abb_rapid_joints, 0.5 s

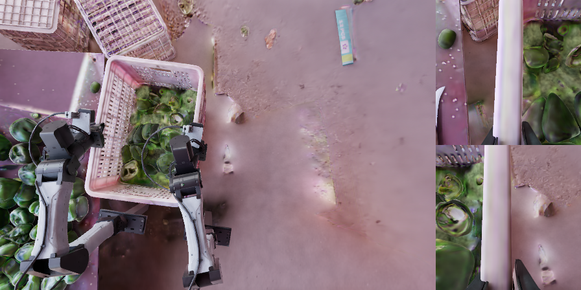R joints 20 90 82 -44 12 15, 403 -85 579, 63 1 -78, 2 -100 0, 16. L joints 14 85 75 -41 9 9, 394 264 573, 64 1 -77, 3 -100 2, 16. Camera 327 -151 1360, 8 -3 -100, 15 -99 4
T_ROB_R: MoveAbsJ [19.8,89.9,81.9,-44.3,11.5,14.7], vmax, fine, tool0;
T_ROB_R: g_MoveTo 16.1;
T_ROB_L: MoveAbsJ [14.2,84.7,75.1,-41.2,8.6,8.8], vmax, fine, tool0;
T_ROB_L: g_MoveTo 16.2;

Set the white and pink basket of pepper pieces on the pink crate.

T_ROB_R: MoveAbsJ [19.3,89.0,79.2,-42.2,9.7,15.6], vmax, fine, tool0;
T_ROB_R: g_MoveTo 0.0;
T_ROB_L: MoveAbsJ [13.6,83.8,74.3,-40.2,6.1,8.8], vmax, fine, tool0;
T_ROB_L: g_MoveTo 0.0;
